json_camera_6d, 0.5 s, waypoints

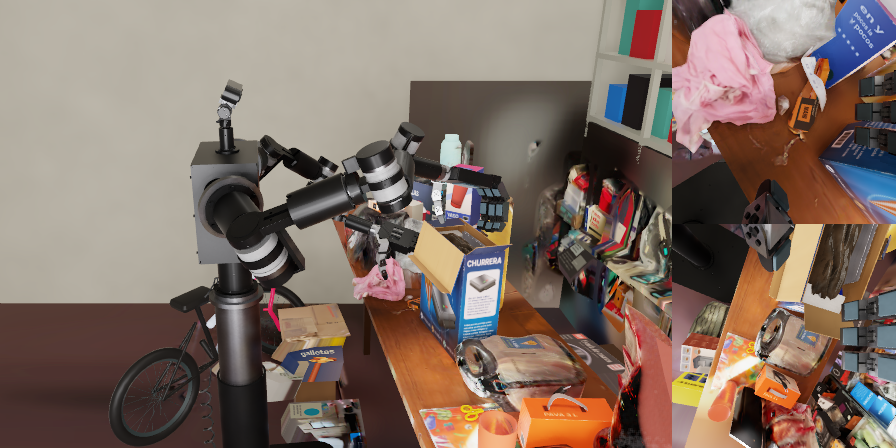R 342 -7 1646, -19 98 11, -96 -21 18, 92, tips -112 -48 141, -143 -152 137, -118 -174 137, -92 -192 130. L 220 176 2095, -14 84 53, 95 -4 32, 114, tips -112 44 143, -158 172 132, -133 193 129, -108 213 120. Base. Camera 1027, 0 -94 -34
{"right": {"position": [0.342, -0.007, 1.646], "rotation": [-0.198, 0.073, -0.977, -0.962, -0.207, 0.179], "gripper": 0.092, "thumb": [-0.112, -0.048, 0.141], "index": [-0.143, -0.152, 0.137], "middle": [-0.118, -0.174, 0.137], "ring": [-0.092, -0.192, 0.130]}, "left": {"position": [0.220, 0.176, 2.095], "rotation": [-0.285, -0.544, 0.789, 0.948, -0.039, 0.316], "gripper": 0.114, "thumb": [-0.112, 0.044, 0.143], "index": [-0.158, 0.172, 0.132], "middle": [-0.133, 0.193, 0.129], "ring": [-0.108, 0.213, 0.120]}, "base": [0.000, 0.000, 0.000]}

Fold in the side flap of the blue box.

{"right": {"position": [0.360, 0.051, 1.590], "rotation": [-0.201, 0.078, -0.976, -0.961, -0.208, 0.181], "gripper": 0.091, "thumb": [-0.112, -0.048, 0.141], "index": [-0.143, -0.152, 0.137], "middle": [-0.119, -0.175, 0.137], "ring": [-0.093, -0.193, 0.129]}, "left": {"position": [0.220, 0.176, 2.095], "rotation": [-0.282, -0.542, 0.792, 0.949, -0.037, 0.313], "gripper": 0.114, "thumb": [-0.112, 0.044, 0.143], "index": [-0.158, 0.172, 0.132], "middle": [-0.133, 0.193, 0.128], "ring": [-0.108, 0.213, 0.120]}, "base": [0.000, 0.000, -0.001]}
